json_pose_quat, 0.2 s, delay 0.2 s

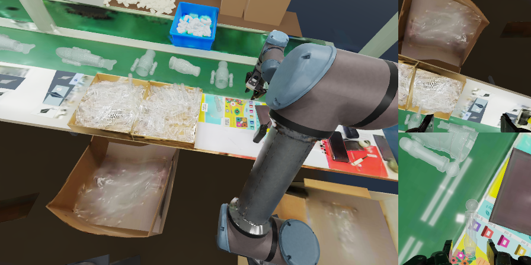R 637 -461 57, 1 1 -100, -98 -19 -1, 50. L 373 365 430, 49 -1 -87, 0 100 -1, 88. Camera 73 -3 757, 47 -18 -86, -21 -97 9
{"right": {"position": [0.637, -0.461, 0.057], "rotation": [0.004, -0.770, 0.638, 0.000], "gripper": 0.050}, "left": {"position": [0.373, 0.365, 0.430], "rotation": [0.251, -0.001, 0.968, -0.006], "gripper": 0.088}}

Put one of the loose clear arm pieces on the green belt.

{"right": {"position": [0.634, -0.462, 0.050], "rotation": [0.003, -0.768, 0.640, 0.001]}}
